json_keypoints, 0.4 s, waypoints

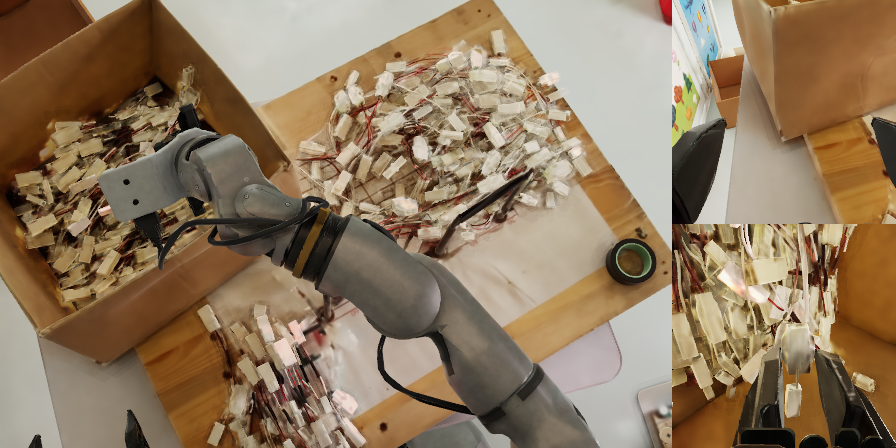R 451 22 128, 57 16 -80, 82 -10 57, 19. L 231 215 147, 92 -23 -32, -24 -97 1, 82. Camera 107 19 873, 25 -14 -96, -48 -87 0
{"right": {"points": [382.6, 2.4, 224.1, 435.6, 23.7, 116.8, 467.3, 19.9, 138.7]}, "left": {"points": [120.9, 243.2, 185.2, 218.8, 166.0, 147.2, 243.3, 264.8, 146.0]}}

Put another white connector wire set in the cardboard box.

{"right": {"points": [383.0, 2.5, 212.7, 444.5, 20.6, 110.7, 460.8, 18.9, 122.2]}, "left": {"points": [120.9, 243.4, 185.3, 218.9, 166.3, 147.4, 243.3, 265.1, 146.1]}}
